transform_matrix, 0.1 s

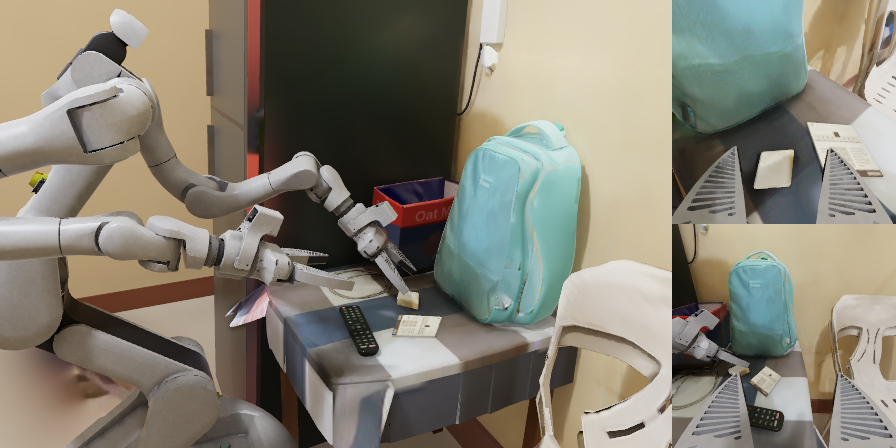R 347 -252 235, 94 2 -34, 2 -100 0, 119. L 633 -49 73, 54 -43 -72, -62 -78 1, 112. Camera 1 -1122 678, 35 87 -34, 93 -37 0
right matrix: 0.336 0.024 0.942 0.347 0.004 -1.000 0.024 -0.252 0.942 -0.004 -0.336 0.235; gripper: 0.119
left matrix: 0.573 -0.621 0.535 0.633 -0.443 -0.784 -0.435 -0.049 0.690 0.012 -0.724 0.073; gripper: 0.112

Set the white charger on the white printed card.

left matrix: 0.559 -0.654 0.510 0.628 -0.479 -0.757 -0.445 -0.035 0.677 0.004 -0.736 0.066; gripper: 0.113
